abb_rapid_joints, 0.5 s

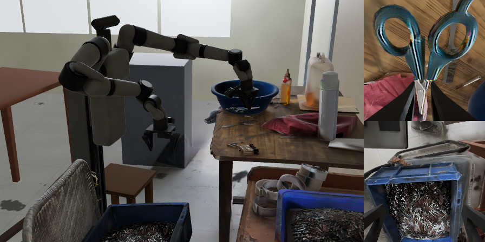R joints -55 73 -74 -142 -8 57 -58, 314 -181 40, 4 0 -100, 100 1 4, 89. L joints -63 40 -47 -65 -30 -33 -80, 565 267 106, 10 9 -99, -70 71 0, 18. Camera 891 -1605 719, -31 89 -34, 94 33 0
T_ROB_R: MoveAbsJ [-55.0,72.8,-73.8,-141.9,-7.7,57.2,-57.9], vmax, fine, tool0;
T_ROB_R: g_MoveTo 89.3;
T_ROB_L: MoveAbsJ [-63.0,40.3,-47.0,-65.0,-29.6,-32.9,-80.0], vmax, fine, tool0;
T_ROB_L: g_MoveTo 18.2;

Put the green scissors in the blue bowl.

T_ROB_L: MoveAbsJ [-70.0,58.1,-53.0,-75.9,-14.6,-9.3,-83.8], vmax, fine, tool0;
T_ROB_L: g_MoveTo 0.0;
